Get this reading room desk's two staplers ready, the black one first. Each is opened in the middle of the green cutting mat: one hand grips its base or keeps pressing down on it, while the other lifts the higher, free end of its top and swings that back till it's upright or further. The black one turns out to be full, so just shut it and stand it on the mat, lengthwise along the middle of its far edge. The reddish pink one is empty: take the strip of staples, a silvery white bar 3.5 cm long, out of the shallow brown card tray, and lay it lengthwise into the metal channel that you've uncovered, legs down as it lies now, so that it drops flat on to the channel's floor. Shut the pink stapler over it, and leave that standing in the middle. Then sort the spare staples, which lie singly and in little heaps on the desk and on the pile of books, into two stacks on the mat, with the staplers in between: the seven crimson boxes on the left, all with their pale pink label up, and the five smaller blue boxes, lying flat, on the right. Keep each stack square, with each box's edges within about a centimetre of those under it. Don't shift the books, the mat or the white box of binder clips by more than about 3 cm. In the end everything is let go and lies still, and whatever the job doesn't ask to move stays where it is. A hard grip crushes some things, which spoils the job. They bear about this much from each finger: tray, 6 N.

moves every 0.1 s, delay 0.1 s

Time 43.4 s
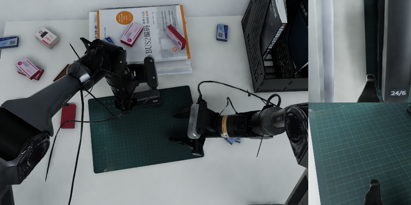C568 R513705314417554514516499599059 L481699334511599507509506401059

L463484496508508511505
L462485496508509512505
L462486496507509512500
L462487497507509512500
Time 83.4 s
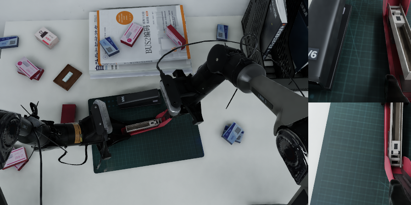C568 R512693321454587484469501595025 L483711314580554525530499405027

R503499504
R501499504
R500499503
R500499502
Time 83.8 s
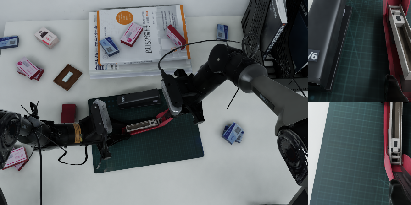C568 R512693322455588485470501595025 L483710314581554525530499405027

R500499502
hold
hold
hold
L499501499500500500524
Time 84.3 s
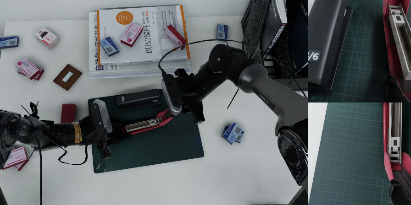C568 R513693322455588486470500595025 L483710314581554525530499405027

L499501499500500500524
L501499499501501499515
R496501497 L504498497
R496501497 L503498497
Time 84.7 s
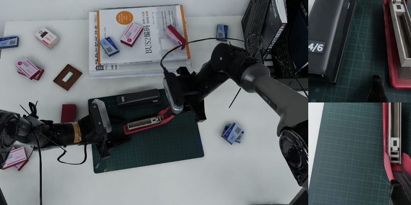C568 R514693323455588487471499596025 L481711315579556526531500405049

R496502497 L503498497
R497501498 L503497498
R497501498 L494492497
R498501498 L486487495
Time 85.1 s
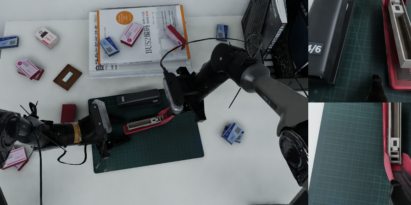C568 R513693323455588487471499596025 L481711314579555526531499405050

R498501499 L477481495500498500500
L473477495501496500500
L470478499501492501496
L469480504501488502500
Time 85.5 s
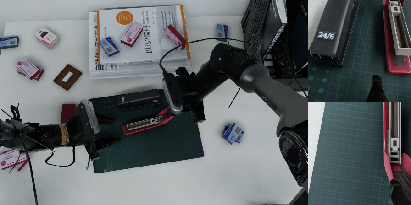C568 R513693323455588487471499596025 L474706313579554529535500406049

L468483509501486502494
L468485512501485503500
L468487514501485503495
L468488515500485503500
